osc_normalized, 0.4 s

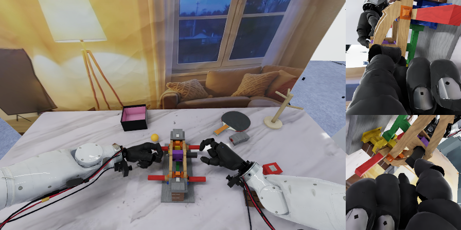R 463 -110 129, 2 97 -26, -100 1 -2, 23, tips -54 -114 190, -43 -145 199, -50 -116 104, -25 -109 113, -14 -106 107. L 465 43 110, -21 -97 8, 65 -20 -73, 0, tips -9 132 200, -4 126 193, -23 116 122, -2 109 119, 11 106 112. Camera 164 -9 619, 72 1 -69, 0 -100 -2

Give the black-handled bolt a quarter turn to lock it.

[0.005, 0.093, -0.031, -0.008, -0.010, -0.013, 0.45, 0.000, 0.000, 0.000, 0.000, 0.000, 0.000, 0.000, 0.000, 0.000, 0.000, 0.000, 0.000, 0.000, 0.000, 0.000, 0.000, 0.000, 0.000, 0.000, 0.000, 0.000, 1.00, 0.000, 0.000, 0.000, 0.000, 0.000, 0.000, 0.000, 0.000, 0.000, 0.000, 0.000, 0.000, 0.000, 0.000, 0.000]
